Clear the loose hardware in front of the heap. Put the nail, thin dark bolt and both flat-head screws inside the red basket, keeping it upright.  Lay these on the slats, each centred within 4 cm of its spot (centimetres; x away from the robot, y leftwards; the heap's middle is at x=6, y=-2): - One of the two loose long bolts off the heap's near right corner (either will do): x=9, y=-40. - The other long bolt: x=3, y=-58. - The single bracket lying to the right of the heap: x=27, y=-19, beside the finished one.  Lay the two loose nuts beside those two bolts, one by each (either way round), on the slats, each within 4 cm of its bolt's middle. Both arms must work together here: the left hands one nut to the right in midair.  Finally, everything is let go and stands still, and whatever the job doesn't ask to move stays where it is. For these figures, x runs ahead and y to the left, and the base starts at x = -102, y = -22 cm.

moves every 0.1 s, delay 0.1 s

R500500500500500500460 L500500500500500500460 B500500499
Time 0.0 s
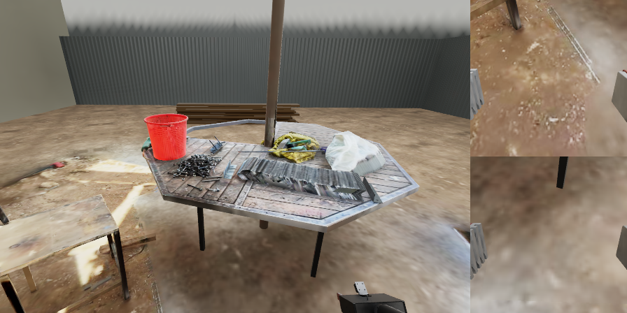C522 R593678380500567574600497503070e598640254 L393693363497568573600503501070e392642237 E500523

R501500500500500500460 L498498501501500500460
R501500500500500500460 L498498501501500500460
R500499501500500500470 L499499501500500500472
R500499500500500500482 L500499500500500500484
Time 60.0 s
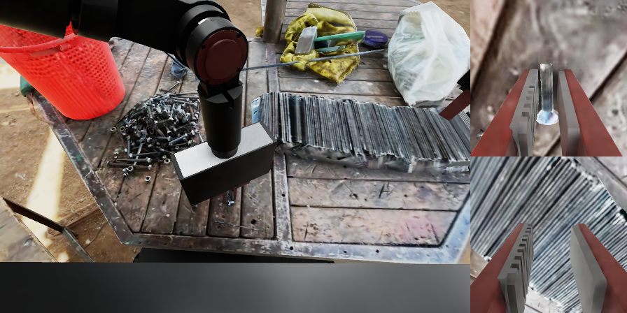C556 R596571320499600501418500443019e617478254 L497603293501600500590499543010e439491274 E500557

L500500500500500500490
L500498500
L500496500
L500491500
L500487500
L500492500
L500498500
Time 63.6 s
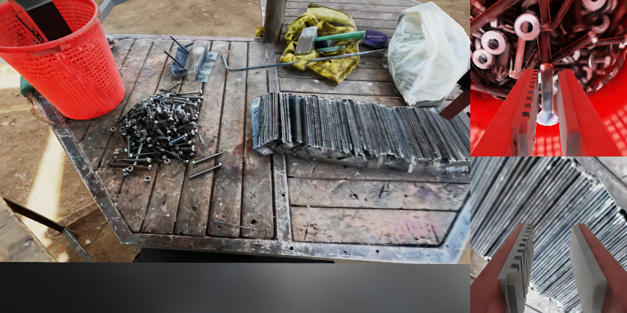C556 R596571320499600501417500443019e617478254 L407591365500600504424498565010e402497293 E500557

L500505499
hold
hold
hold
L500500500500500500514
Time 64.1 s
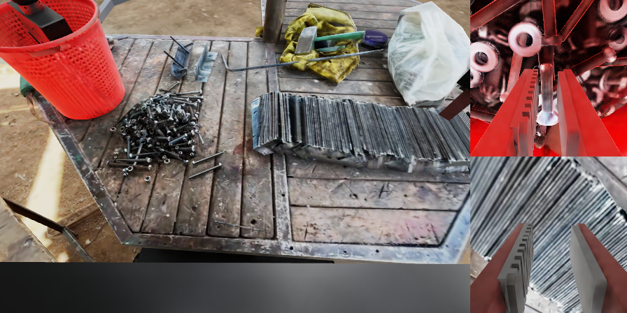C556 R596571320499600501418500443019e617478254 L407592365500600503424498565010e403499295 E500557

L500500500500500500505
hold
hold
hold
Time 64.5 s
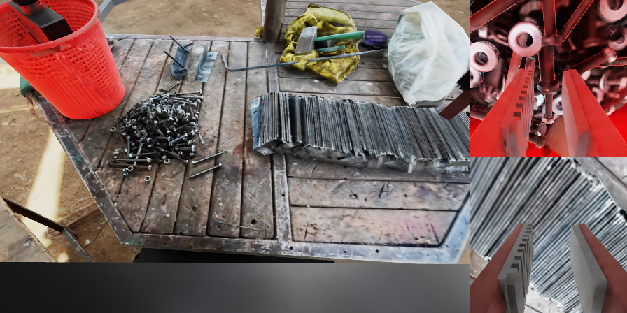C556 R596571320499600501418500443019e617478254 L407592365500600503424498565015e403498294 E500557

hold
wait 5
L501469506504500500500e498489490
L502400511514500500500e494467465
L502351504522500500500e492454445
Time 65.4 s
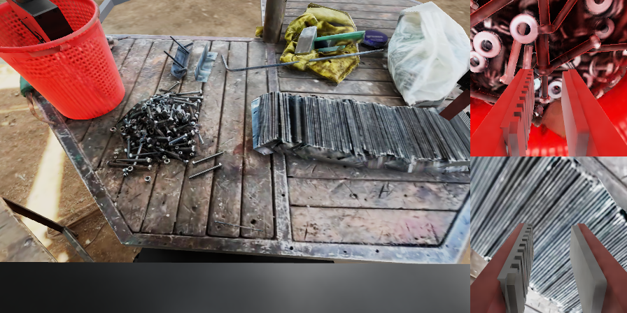C556 R596571320499600501417500444019e617478254 L407573368500599512424492565015e402494289 E500557

L500377494519500500500e493465452
L499448494508500500500e497486479
L499491498
hold
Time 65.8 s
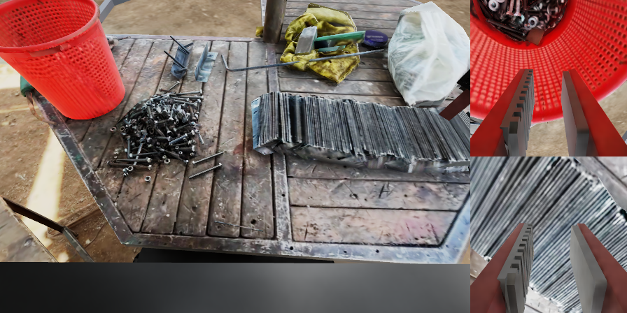C556 R596571320499600501418500443019e617478254 L407541366500596529424482562015e400483276 E500557

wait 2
L507501500500502500500e502500500
L526503498500505500500e508499499
L551507495501510501500e516498497
L573513489501516502500e523497495
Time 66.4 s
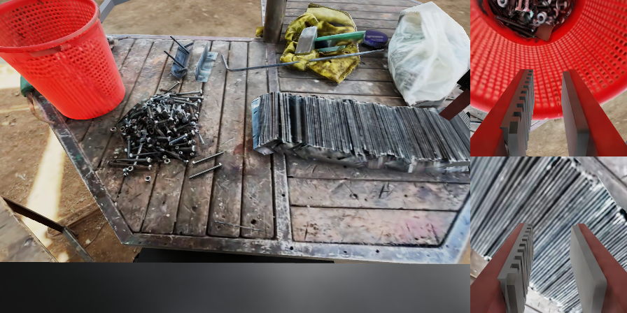C556 R596571320499600501418500443019e617478254 L415542365502596528428482567015e403483276 E500557

L589520479499519502500e529498494
L599528466498522502500e533499493
L604538451498525503500e535500490
L601546435496525504500e536502489
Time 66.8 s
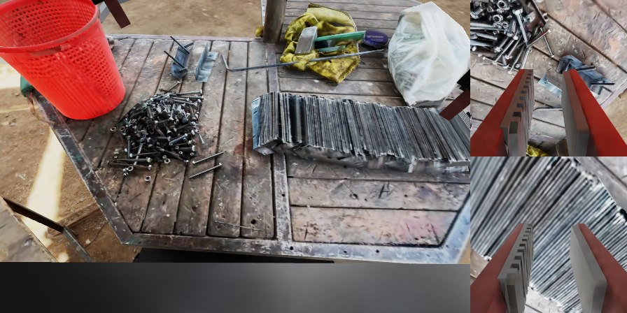C556 R596571320499600501418500443019e617478254 L455553354508596526452481586015e415482273 E500557

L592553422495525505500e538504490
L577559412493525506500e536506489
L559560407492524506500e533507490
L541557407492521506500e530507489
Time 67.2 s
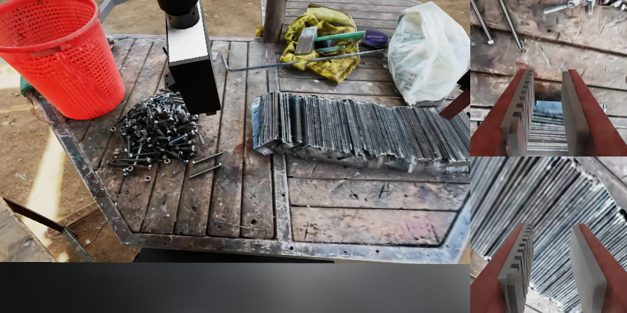C556 R596571320499600501418500443019e617478254 L495579313507599512493489599015e432484268 E500557

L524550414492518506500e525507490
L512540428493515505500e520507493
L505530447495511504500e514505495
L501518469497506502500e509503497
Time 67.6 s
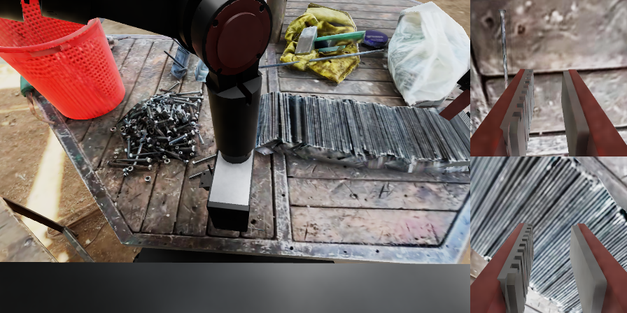C556 R596571320499600501418500443019e617478254 L502597282501600501516499599015e441487265 E500557

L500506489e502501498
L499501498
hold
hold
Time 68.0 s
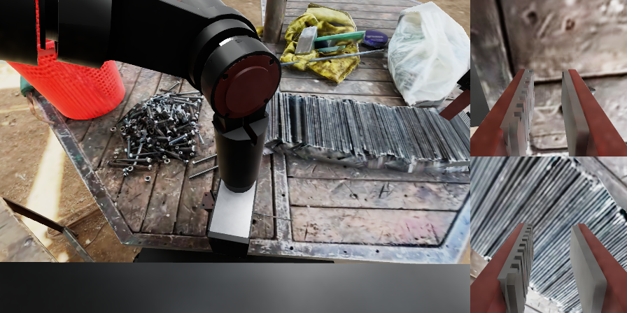C556 R596571320499600501418500443019e617478254 L502599279501600500517500599015e442487264 E500557

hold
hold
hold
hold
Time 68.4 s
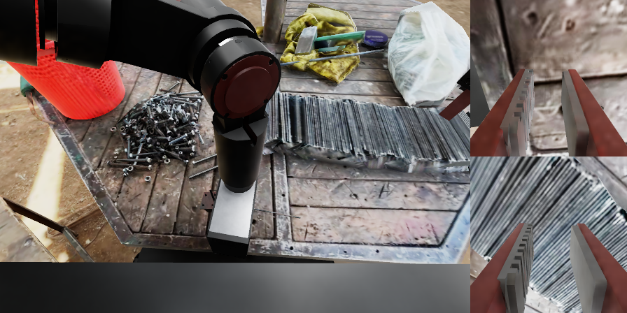C556 R596571320499600501418500443019e617478254 L502599279501600500517500599015e443489265 E500557

L504500501e503503503
L515500504500502501500e508511513
L526499508500503501500e514521523
L533499510e516528527
L532501510e517531526
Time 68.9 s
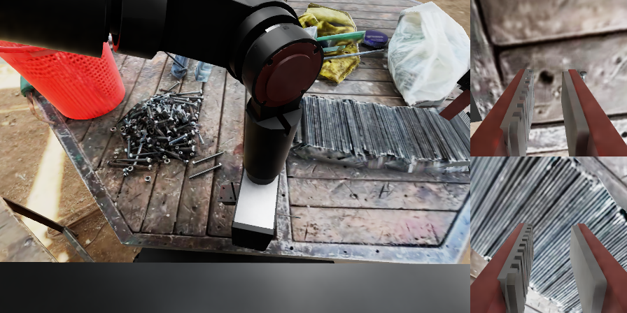C556 R596571320499600501418500443019e617478254 L510598282500600501519499598015e446493270 E500557

L528500510500499499500e514527521
L516501506e508518513
L505501501e503507505
hold
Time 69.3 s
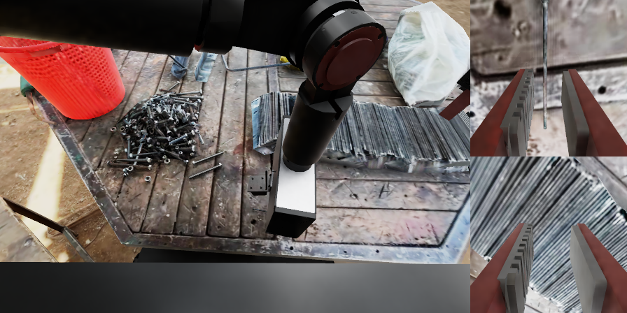C556 R596571320499600501418500443019e617478254 L520598285501600500519499598015e451503278 E500557

hold
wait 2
L498502500
L497502500
L498502499
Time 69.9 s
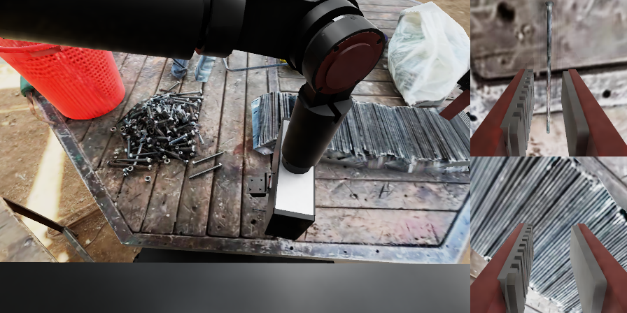C556 R596571320499600501418500443019e617478254 L519599285500600500519500598015e451503278 E500557

L499502500
L500503500
L500504500
L500505500
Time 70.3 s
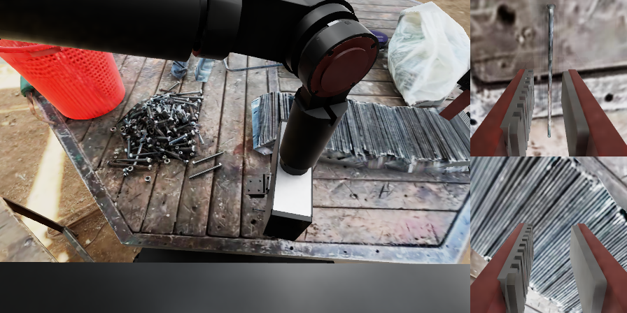C556 R596571320499600501418500443019e617478254 L519600285501600500519500598015e451503278 E500557

L500503500
L500503500
L500504500
L500504500
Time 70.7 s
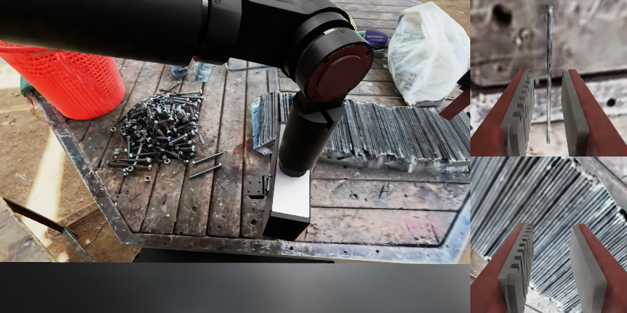C556 R596571320499600501418500443019e617478254 L519601285501600500519500598015e451504279 E500557

L500504500
L500503500e499505506
L500502500e499505506
L500502500
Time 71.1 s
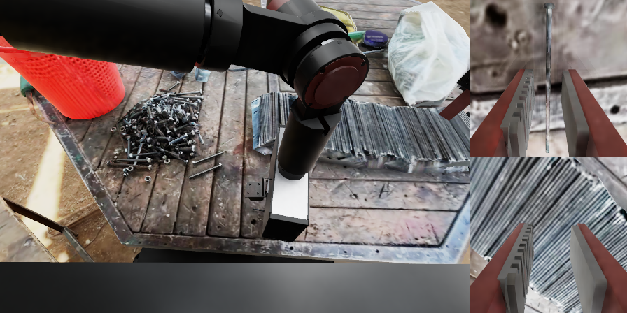C556 R596571320499600501418500443019e617478254 L518603285501600500519499598015e451505280 E500557

hold
hold
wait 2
L500501500500499500485
L500501500500499500485
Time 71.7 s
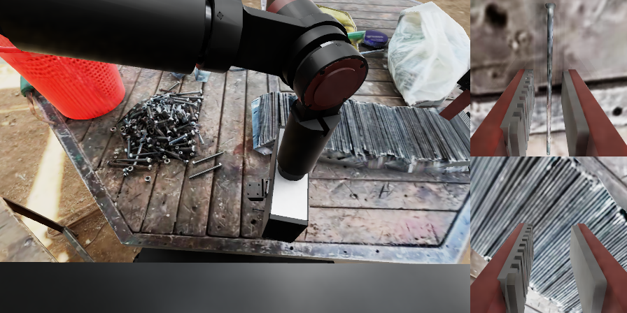C556 R596571320499600501418500443019e617478254 L518603285501600500518500598006e451505280 E500557

L500500500500500500494
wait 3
L500498500
L500496500
L500491500
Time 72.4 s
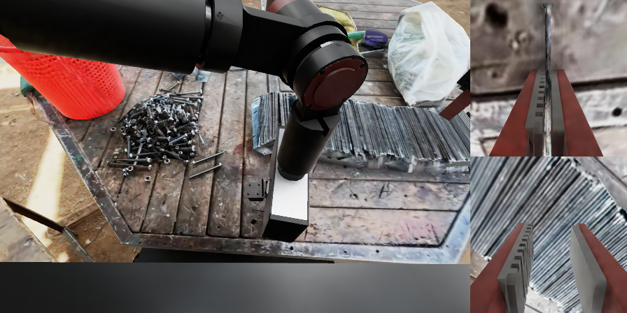C556 R596571320499600501418500443019e617478254 L518603285500600500518500598003e451505280 E500557

L500487500
L500492500
L500498500
hold
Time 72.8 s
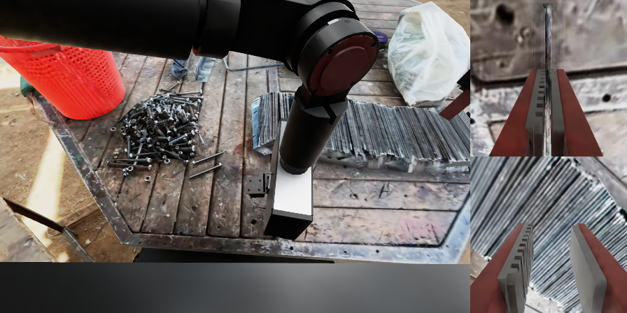C556 R596571320499600501418500443019e617478254 L519599285501600500518500598003e450503280 E500557

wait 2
L497495509501499500498e497498501
L488483534504494500498e489492501
L474466565507488500498e479484502
L457448586510482499498e468478501
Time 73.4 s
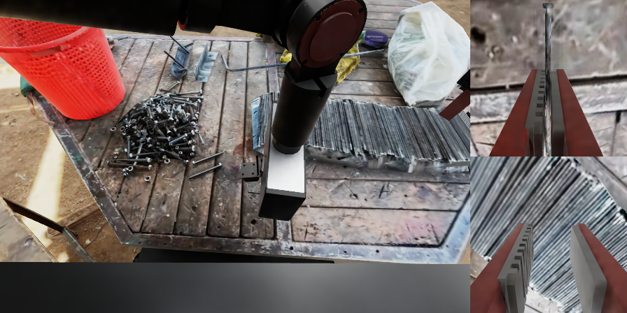C556 R596571320499600501418500443019e617478254 L514594295500600504512496599003e446501280 E500557

L438434595511478498498e459474500
L418424594510475498498e453474498
L403419583508473496498e448475495
L391423567506473494498e446477492
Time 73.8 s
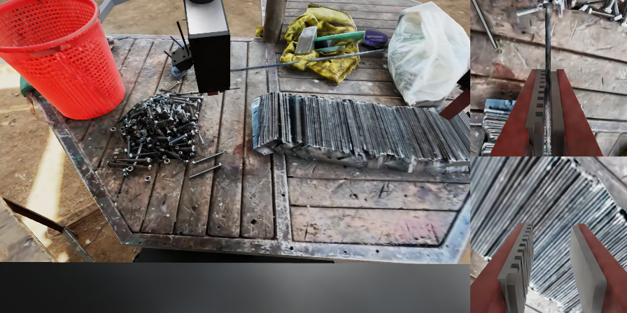C556 R596571320499600501418500443019e617478254 L479560340498598520473480594003e426490279 E500557

L389432546504474493498e446482490
L394444528502477492498e449487489
L411458513501482491498e456491489
L432472505500486493498e468495491
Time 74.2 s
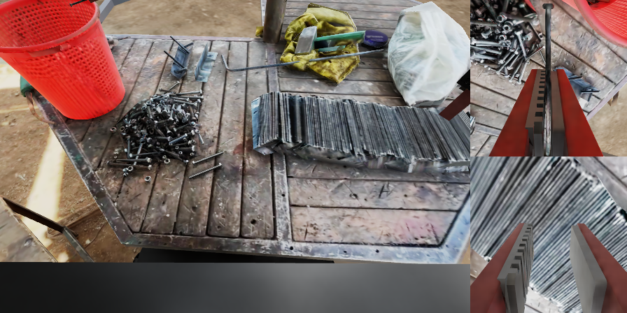C556 R596571320499600501418500443019e617478254 L434536354502597523441482579003e407483276 E500557

L460485501500492496498e482498496
L486495500500497499498e493500498
L498499500
hold
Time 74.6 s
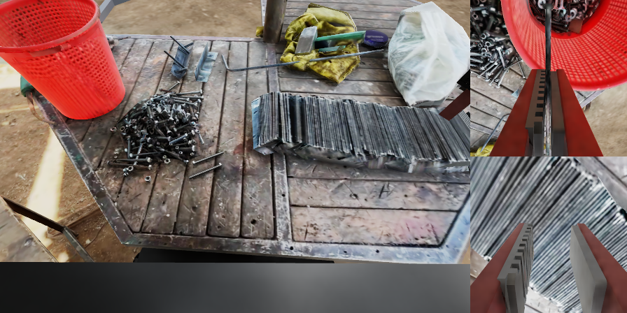C556 R596571320499600501418500443019e617478254 L424532354503597524435484574003e400483274 E500557

hold
hold
L495517508498499500498e498504507
L484558524494495499498e495515524
L472603533489492499498e492529540
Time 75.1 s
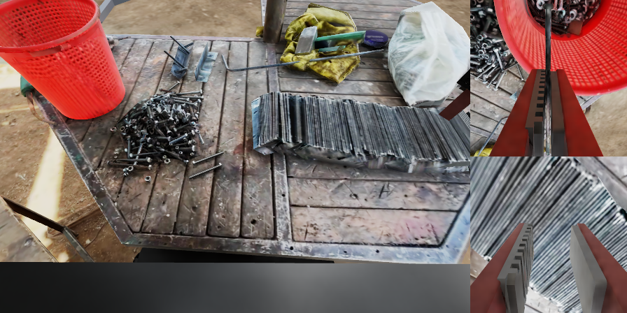C556 R596571320499600501418500443019e617478254 L421542359503598520433487573003e399487279 E500557

L464628527487491500498e492538546
L464622512488491502498e492538540
L476582501492494501498e494527525
L490533497497497500498e498510509
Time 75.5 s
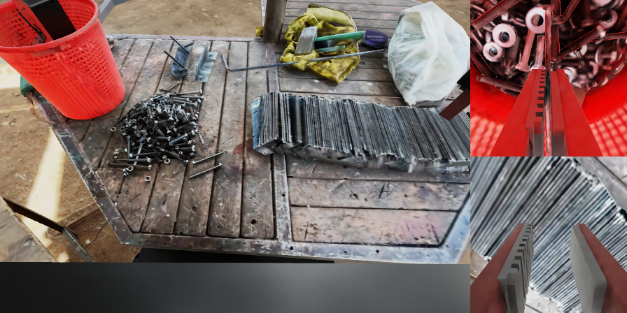C556 R596571320499600501418500443019e617478254 L407590365500600503424498565003e396498293 E500557

L498506499
hold
hold
hold
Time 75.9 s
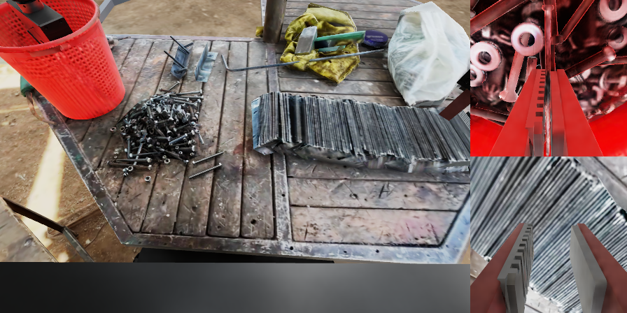C556 R596571320499600501418500443019e617478254 L407591365500600503424498565003e396500295 E500557

L500500501500500500518
L500500500500500500518
L500500500500500500511
hold
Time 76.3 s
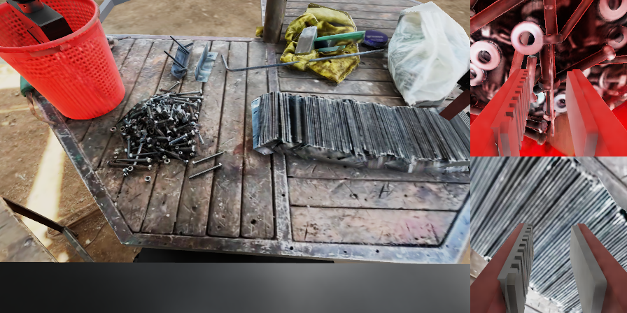C556 R596571320499600501418500443019e617478254 L407591365500600503424498565020e396500295 E500557

hold
hold
hold
hold
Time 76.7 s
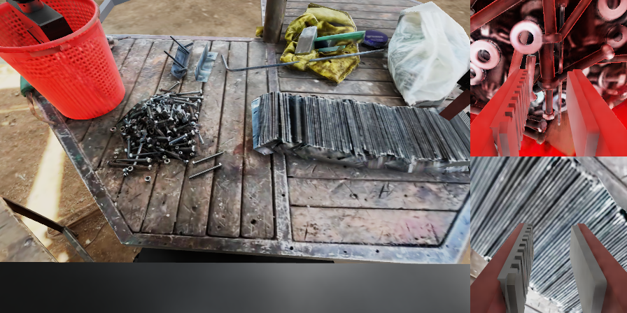C556 R596571320499600501418500443019e617478254 L407591365500600504424498565020e396499294 E500557

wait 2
L500486500501500500500e502495496
L500450500504500500500e503481483
L499414496508500500500e504469469
L500398487510500500500e505464459
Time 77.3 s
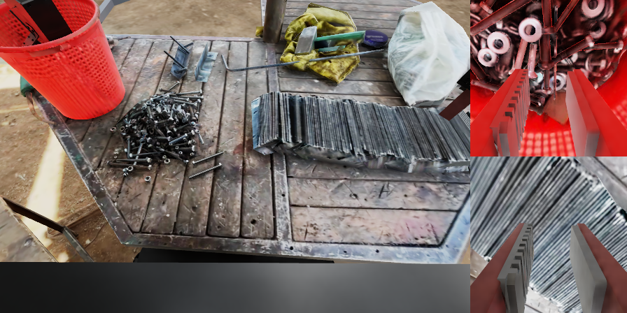C556 R596571320499600501418500443019e617478254 L407571365501600509424495564020e397493288 E500557

L501407481509500500500e505469460
L501438484507500500500e503480472
L500476493503500500500e501492488
L500496499
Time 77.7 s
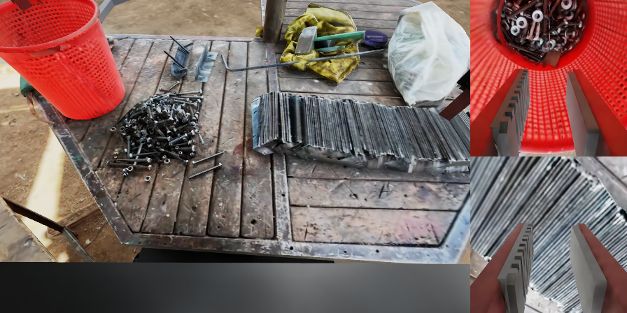C556 R596571320499600501418500443019e617478254 L407544359501598519424488563020e398484276 E500557

hold
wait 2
R495499504500497499500e495500505
R480498513501489496500e483500514
R460498522502479492500e469501524
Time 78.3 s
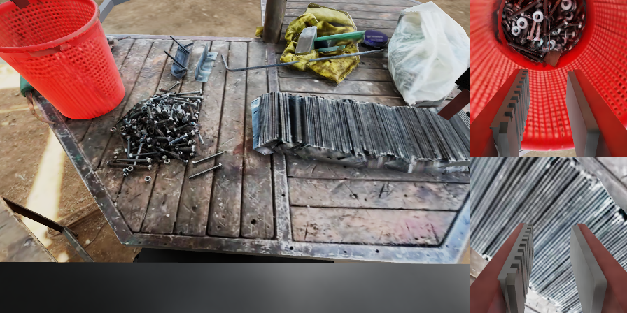C556 R592571322502600502422503438019e612479258 L407544359501598519424488564020e398483276 E500557

R438501526503471491500e456504532
R416506524502465491500e446510536
R400515515500461492500e438517538
R387525500498459495500e435524536
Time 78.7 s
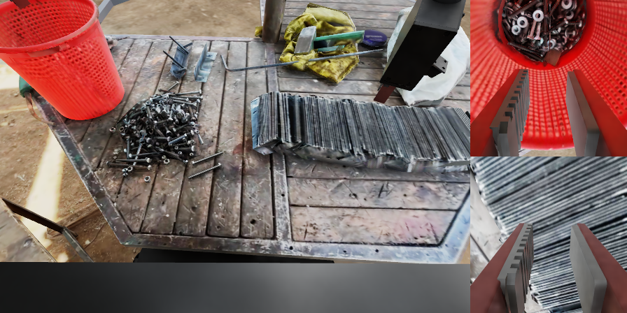C556 R558573332512599509464513408019e592483271 L407544359501598519424488564020e398483276 E500557

R387529484497461499500e438529529
R394531471495464501500e444531522
R411528465494470502500e451531516
R432522466495478502500e462525509
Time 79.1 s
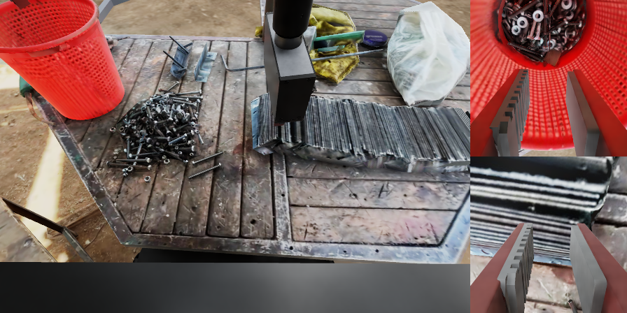C556 R512585322507599508517507402019e569493282 L407544359501598519424488564020e398483276 E500557

R461513477497487501500e478515504
R486506491499495501500e492506501
R498501498
hold
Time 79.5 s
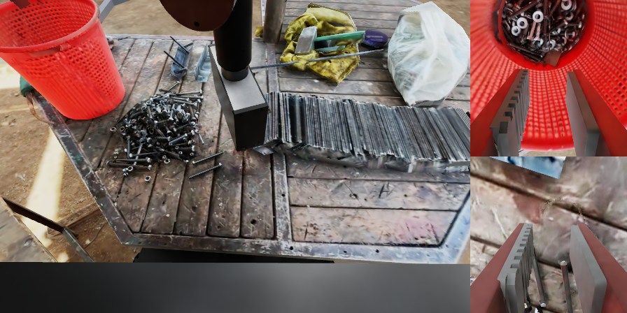C556 R503589316505600507528505404019e561499284 L407544359501598519424488564020e398483276 E500557

hold
hold
R489507501499497500500e492512507
R464521500496489502500e479536520
R451531498494486504500e472552524
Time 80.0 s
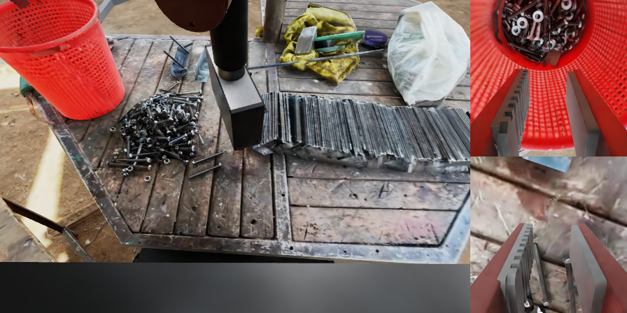C556 R496592317503600505535504406019e559504286 L407544359501598519424488564020e398483276 E500557

R464528495494491504500e478543516
R485512498498497502500e491518506
R497503498
hold
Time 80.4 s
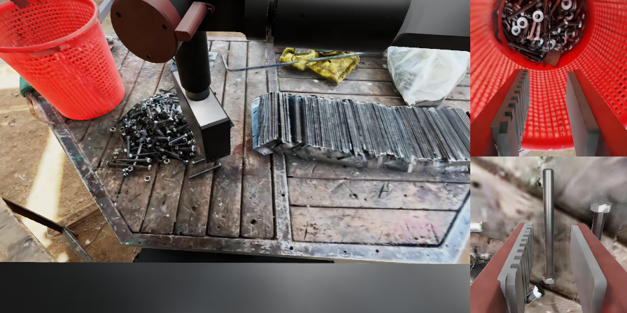C556 R486599316500600500543500410019e552516291 L407544359501598519424488564020e398483276 E500557

hold
hold
R500504500
R499507500
R498506500
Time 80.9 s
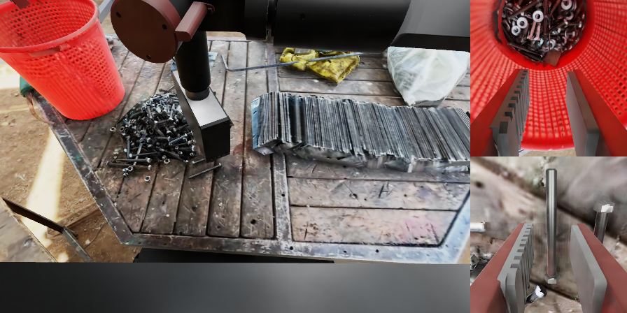C556 R486600316499600500543501410019e552517292 L407544359501598519424488564020e398483276 E500557

R499503500
R500503500
R500504500
R500505500
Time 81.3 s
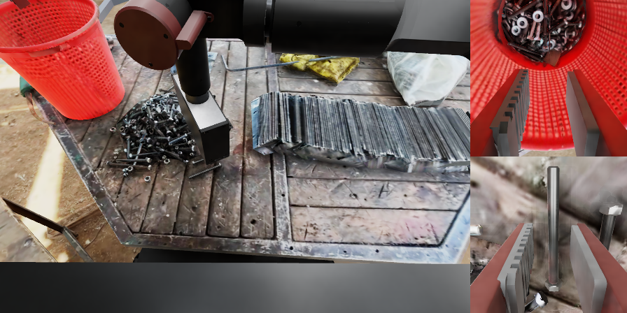C556 R486601316499600500543501410019e552518292 L407544359501598519424488564020e398483276 E500557

R500503500e501507505
R500502500e502507505
R500503499
hold
